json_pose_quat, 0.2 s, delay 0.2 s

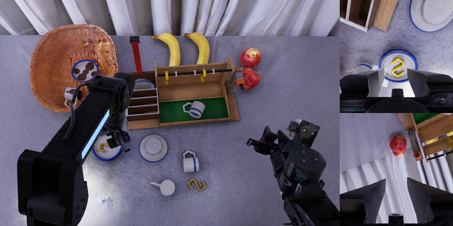R 344 -275 197, 85 -18 -50, 34 90 27, 34. L 408 163 80, -9 22 -97, -91 -41 -1, 42. Camera 156 18 804, 40 -5 -92, -9 -100 1
{"right": {"position": [0.344, -0.275, 0.197], "rotation": [0.500, 0.222, 0.837, 0.028], "gripper": 0.034}, "left": {"position": [0.408, 0.163, 0.080], "rotation": [0.069, -0.835, 0.537, 0.096], "gripper": 0.042}}

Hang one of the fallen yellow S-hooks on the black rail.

{"right": {"position": [0.342, -0.276, 0.197], "rotation": [0.501, 0.224, 0.836, 0.025], "gripper": 0.035}, "left": {"position": [0.403, 0.165, 0.077], "rotation": [0.070, -0.835, 0.535, 0.107]}}
